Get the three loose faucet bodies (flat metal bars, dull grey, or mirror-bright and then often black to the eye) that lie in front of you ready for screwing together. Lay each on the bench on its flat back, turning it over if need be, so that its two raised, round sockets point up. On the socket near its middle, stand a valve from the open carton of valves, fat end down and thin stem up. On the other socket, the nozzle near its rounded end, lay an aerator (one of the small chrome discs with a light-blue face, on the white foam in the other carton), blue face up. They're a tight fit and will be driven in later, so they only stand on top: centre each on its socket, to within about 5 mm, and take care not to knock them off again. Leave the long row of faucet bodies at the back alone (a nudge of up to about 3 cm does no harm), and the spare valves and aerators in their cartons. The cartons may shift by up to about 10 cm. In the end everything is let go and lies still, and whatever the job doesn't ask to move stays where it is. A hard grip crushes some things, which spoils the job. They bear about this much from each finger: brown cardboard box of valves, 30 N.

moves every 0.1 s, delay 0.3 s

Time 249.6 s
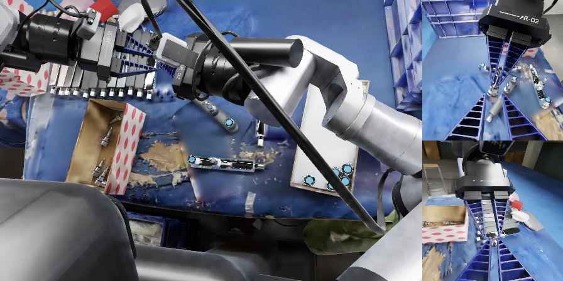C569 R437621328412527538535485592010e550609259 L435625328588547490490498401027e349582275

L498497502
hold
hold
hold
R509510500498500496491e505496499
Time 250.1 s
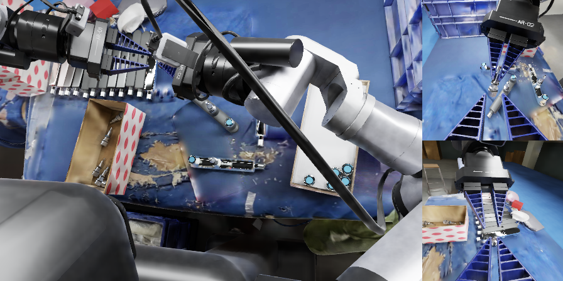C569 R437621328412527538535485592010e551608259 L432622329588547490490498401027e348581275

R535535500493502486491e516484495
R568559497486503476491e527471489
R593566490482505471491e532462484
R603555483481506471491e530458482
R591537478482505476491e523463483
R560518484489503485491e513476488
R524506493496502495491e505490495
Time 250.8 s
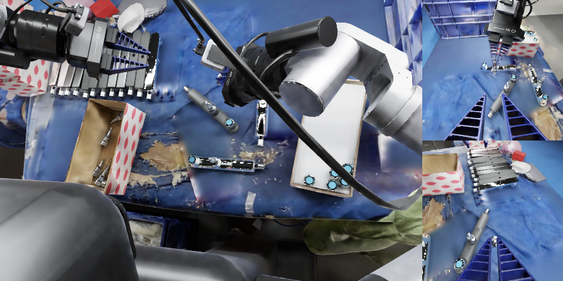C569 R462642325426558533535492593010e559599255 L432622329588547490490499401027e349581275

R504502498
R499501498
R499501498
R499501499
hold
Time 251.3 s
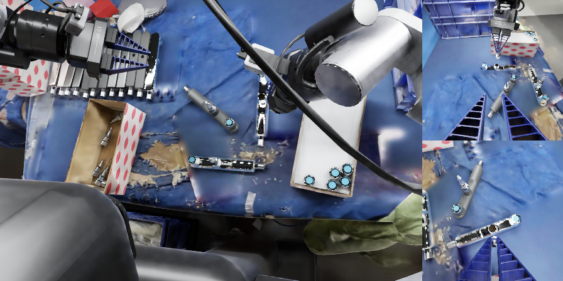C569 R488651318444579525540499592010e566588250 L432622329588547490490499401027e349581275

hold
R494504501
R489506503
R491504503
R492504504
R491507505
R489507504
R494505503
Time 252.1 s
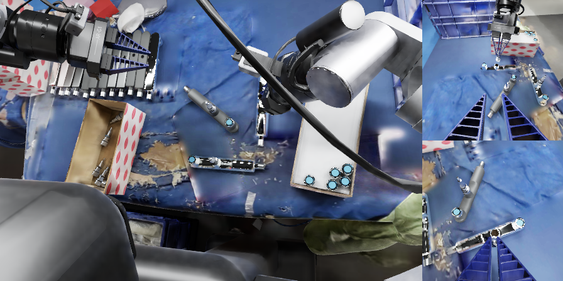C569 R485654319443579524540500592010e564590252 L432622329588547490490499401027e349581275

R498503502
R500502502
hold
hold
hold
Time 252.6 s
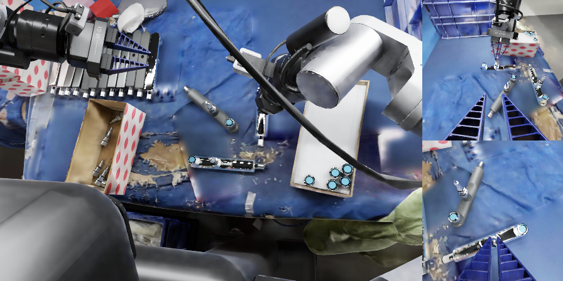C569 R482656320443579524540500592010e562593254 L432622329588547490490499401027e349581275

R500500501500499500520
R500500501500499500520
R500499500500500500515
hold
hold
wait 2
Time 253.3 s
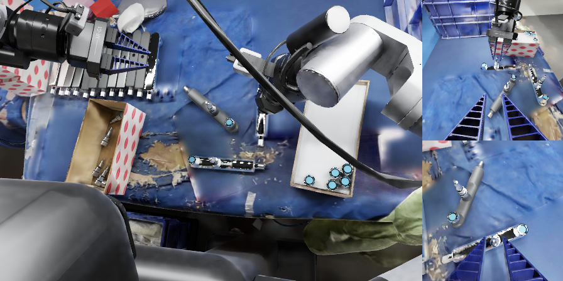C569 R482657320443579524539500592029e562592254 L432622329588547490490499401027e349581275

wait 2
R503494499
R506488498
R509474497
R511464495
R511459497
R509460496
R506469498
